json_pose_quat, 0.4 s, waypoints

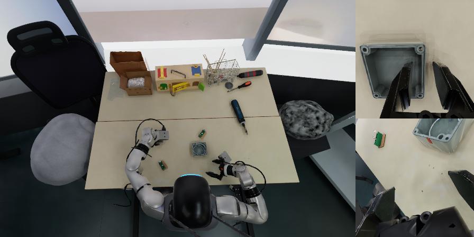R 183 -130 56, 25 75 -61, 77 -54 -35, 80. L 335 166 19, 1 -18 -98, -99 -11 1, 27. Camera 26 42 1040, 41 0 -91, 0 -100 -1
{"right": {"position": [0.183, -0.130, 0.056], "rotation": [0.333, -0.828, -0.347, -0.290], "gripper": 0.080}, "left": {"position": [0.335, 0.166, 0.019], "rotation": [0.064, 0.741, -0.666, 0.065], "gripper": 0.027}}

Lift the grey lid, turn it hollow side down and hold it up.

{"left": {"position": [0.334, 0.166, 0.019], "rotation": [0.064, 0.740, -0.666, 0.064], "gripper": 0.000}}
